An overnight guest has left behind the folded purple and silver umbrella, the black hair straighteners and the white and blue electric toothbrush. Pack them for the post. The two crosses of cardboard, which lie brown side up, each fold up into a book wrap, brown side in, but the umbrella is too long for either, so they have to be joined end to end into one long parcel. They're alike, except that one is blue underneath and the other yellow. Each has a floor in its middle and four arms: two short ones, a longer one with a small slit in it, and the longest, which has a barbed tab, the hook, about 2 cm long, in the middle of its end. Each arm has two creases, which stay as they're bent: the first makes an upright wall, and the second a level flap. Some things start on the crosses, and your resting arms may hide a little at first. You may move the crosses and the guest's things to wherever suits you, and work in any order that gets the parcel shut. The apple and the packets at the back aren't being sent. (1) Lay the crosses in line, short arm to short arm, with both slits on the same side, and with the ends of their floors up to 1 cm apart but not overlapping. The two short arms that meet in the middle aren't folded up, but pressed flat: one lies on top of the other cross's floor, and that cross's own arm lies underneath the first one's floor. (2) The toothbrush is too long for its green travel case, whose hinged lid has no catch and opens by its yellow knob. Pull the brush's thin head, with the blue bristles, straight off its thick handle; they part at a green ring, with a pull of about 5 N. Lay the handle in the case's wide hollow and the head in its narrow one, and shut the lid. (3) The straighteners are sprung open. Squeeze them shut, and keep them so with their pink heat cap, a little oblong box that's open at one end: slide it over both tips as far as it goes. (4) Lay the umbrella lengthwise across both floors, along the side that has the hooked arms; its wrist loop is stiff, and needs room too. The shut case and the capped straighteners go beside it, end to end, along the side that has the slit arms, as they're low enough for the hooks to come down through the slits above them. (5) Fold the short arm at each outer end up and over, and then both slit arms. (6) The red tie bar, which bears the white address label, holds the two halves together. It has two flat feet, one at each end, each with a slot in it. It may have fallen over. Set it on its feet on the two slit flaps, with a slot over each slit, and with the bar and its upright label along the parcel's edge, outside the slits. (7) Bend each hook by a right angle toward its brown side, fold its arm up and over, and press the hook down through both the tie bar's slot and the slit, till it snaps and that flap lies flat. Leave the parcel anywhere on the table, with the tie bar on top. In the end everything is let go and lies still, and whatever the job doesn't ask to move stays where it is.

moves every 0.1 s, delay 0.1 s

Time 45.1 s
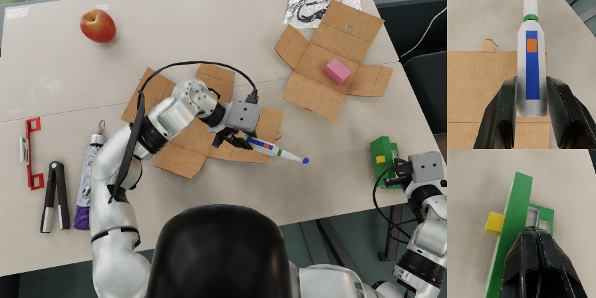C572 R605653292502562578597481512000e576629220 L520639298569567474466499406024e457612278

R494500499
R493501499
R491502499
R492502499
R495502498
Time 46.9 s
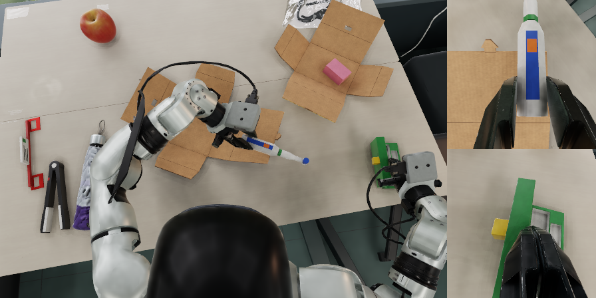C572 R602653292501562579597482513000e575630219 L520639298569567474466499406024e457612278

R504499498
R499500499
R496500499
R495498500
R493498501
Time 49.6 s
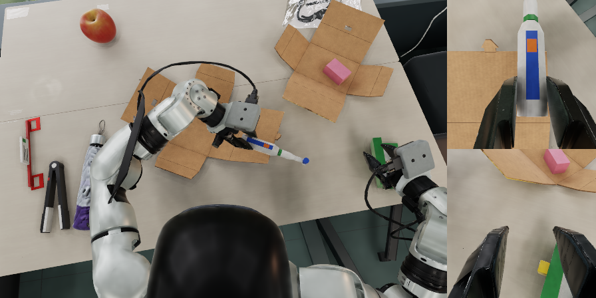C572 R583638294473556578591489539039e578626219 L520639298569567474466500406024e457612278

R469489502501486504500
R465489501500484504500
R471491501500486503500
R470491499499485503500
R465490499498483503500
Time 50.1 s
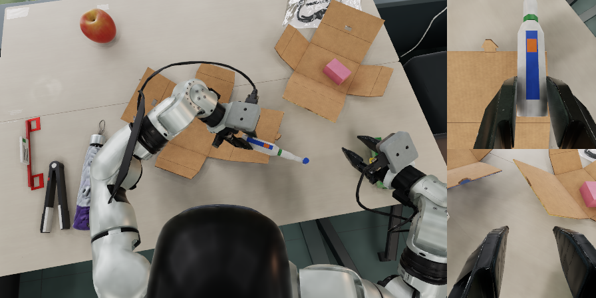C572 R569632296454553571581492558039e579625223 L520639298569567474466500406024e457612278

R473492499498486503500
R473495496497486502500
R471495495495483501500
R469496492493480499500
R472500489490480497500
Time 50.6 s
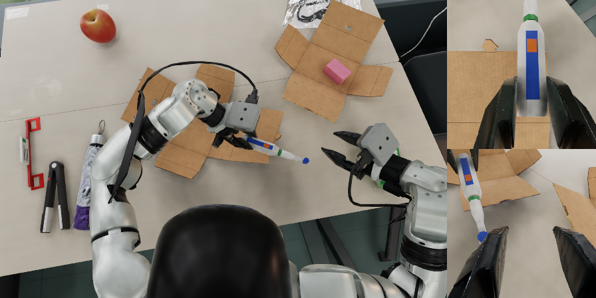C572 R555628295437554556563495577039e581621229 L520639298569567474466500406024e457612278

R476505487489482496500
R479506488490484495500
R486506491492489497500
R489507495495493498500
R491508498497496500500e501496503
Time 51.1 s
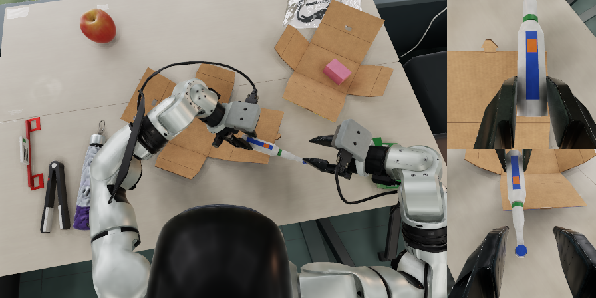C572 R545630291429563532542502591039e583615234 L520639298569567474466500406024e457612278

R491508500499497500500e501497502
R493506501
R494505501499498500500
R494504501
R494505501500498499500
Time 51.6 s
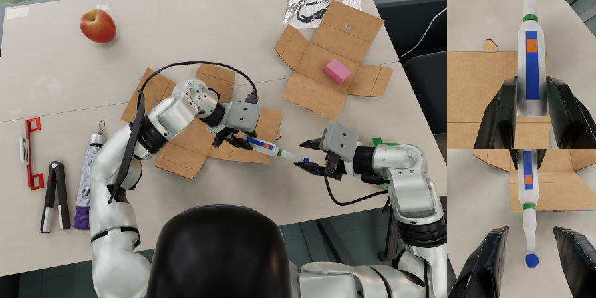C572 R542633290428565526537504593039e583615235 L520639298569567474466500406024e457612278

R495505501
R497502502
R500500503
R501499503
R501499503
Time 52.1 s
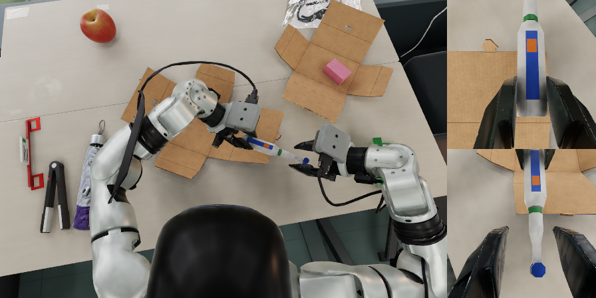C572 R539635290428565524535504594039e583615236 L520639298569567474466500406024e457612278

R501499503
R502499503
R502500502
R501500502
hold
hold
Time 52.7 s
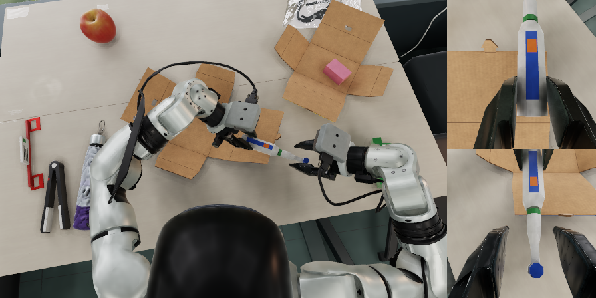C572 R539634290428565525535504593039e583615236 L520639298569567474466500406024e457612278

hold
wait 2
R498504502
R495507503
R494508503
R496505502
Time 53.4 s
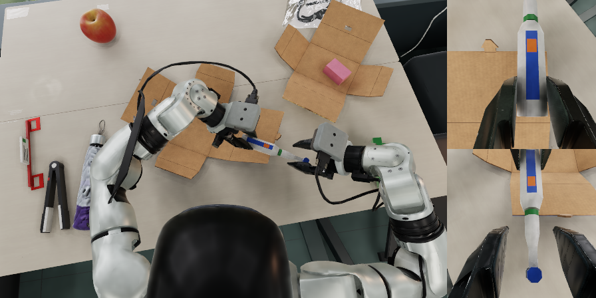C572 R539636291428565525536504593039e582616237 L520639298569567474466500406024e457612278

R496505501499499499500
R496505502
R495507502
R496507502
R497505501
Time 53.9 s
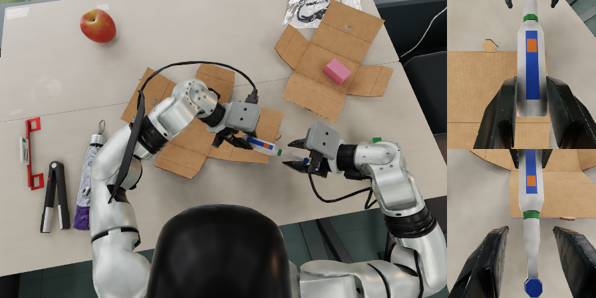C572 R537638292428565524536504593039e582617239 L520639298569567474466500406024e457612278

R498503501
hold
R499500500501499500467
R500499500501499500467
R499499500500499500481
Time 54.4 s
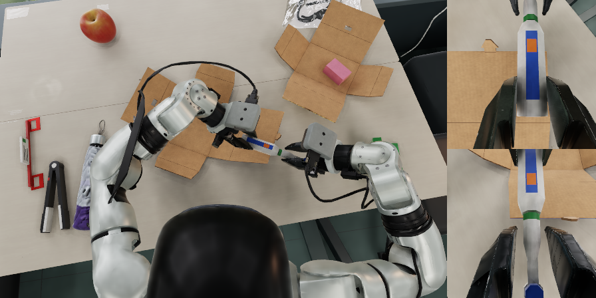C572 R536639293429566524536504593019e582618239 L520639298569567474466500406024e457612278

R500499500500500500493
R500500500500500500493
R500499500500500500493
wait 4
R505499498 L495500502
R509500496 L490500503
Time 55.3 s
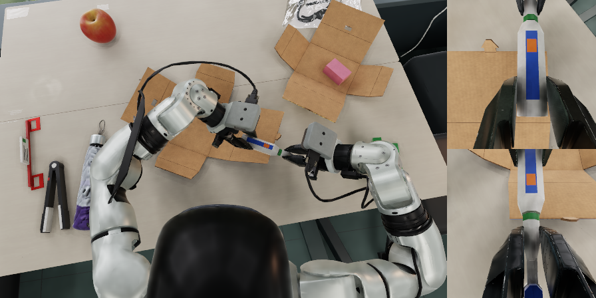C572 R536639293429566524535504593013e582618239 L521639298570567474465500406024e457612278

R512500496 L487500505
R514501497 L484501506
R515503498498502498490 L481503509498496502490
R517505498497503497490 L478505510498495504490
R519506498496504497490 L475506511498494505490
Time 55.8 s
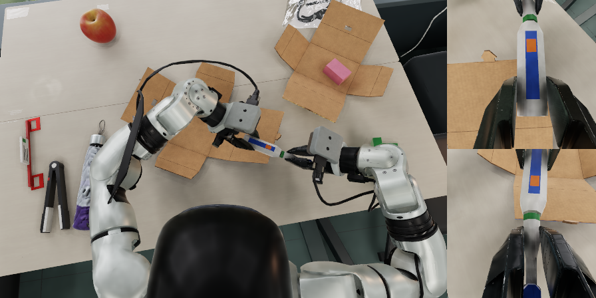C572 R537637291425562524530501595013e582618236 L521637296571564472460504408024e457612278

R521507498496505496490 L472507513498493505490
R520508499495506496490 L471508514497493506490
R519509500495507495490 L470509514497492507490
R518510501494507495490 L470510515496491508490e487493497
R512508502496506497490 L479508512498492505490e490494497
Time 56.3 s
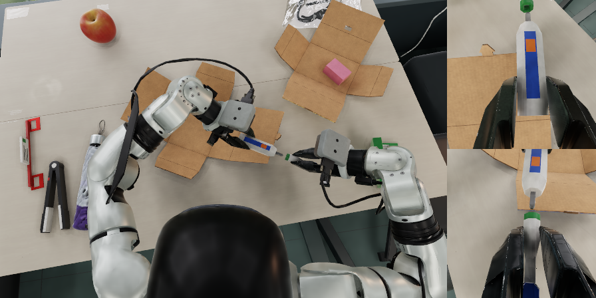C572 R542638290427564524533503594014e582617234 L516638299570566473463502407024e455611278

L502502497
L502501498
L501500498
hold
hold
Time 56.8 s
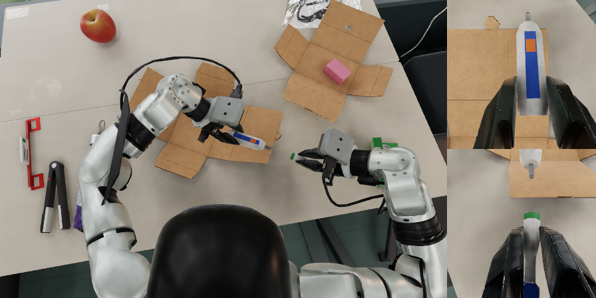C572 R543639290429566525536504593013e583617234 L513639300569568475465500406024e453610277

hold
hold
hold
R515501504501506501490
R529501509502513502490
R531500511503514502490
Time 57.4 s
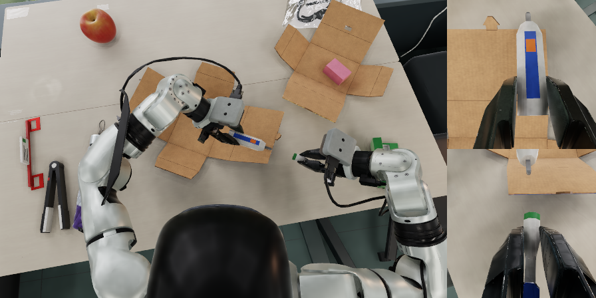C572 R546640290429565527540505592013e583617233 L513639300569567474466500406024e453610277

R532498512504514502490
R536499512504516502490
R532500510503514502490
R533500510503515502490
R536501511503516502490
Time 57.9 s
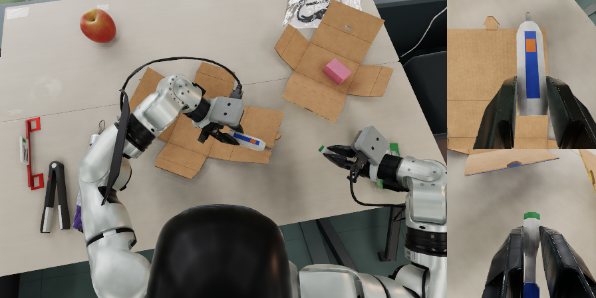C572 R561640294435562545559503580013e582618228 L513639300569567474466500406024e453610277

R532502509502515501490
R534502509502515501490
R537503509502517501490
R532503507502515501490
R533504507502515501490
